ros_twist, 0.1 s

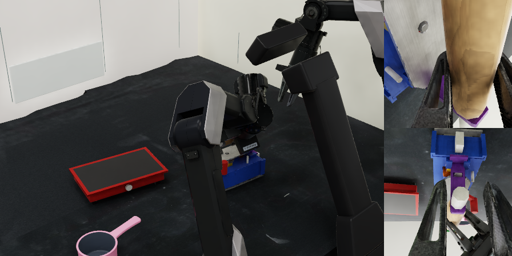R 318 -216 178, 4 44 -90, -100 7 -1, 31. L 334 -28 135, 68 -28 -68, 68 -10 72, 31. Camera -491 881 843, 64 -60 -49, -68 -73 0

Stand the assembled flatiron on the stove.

right_twist: {linear: {x: 0.000, y: 0.000, z: 0.000}, angular: {x: 0.00, y: 0.00, z: 0.00}}
right_gripper: {position: 0.031}
left_twist: {linear: {x: -0.001, y: 0.000, z: 0.005}, angular: {x: -0.04, y: -0.03, z: 0.02}}
left_gripper: {position: 0.014}
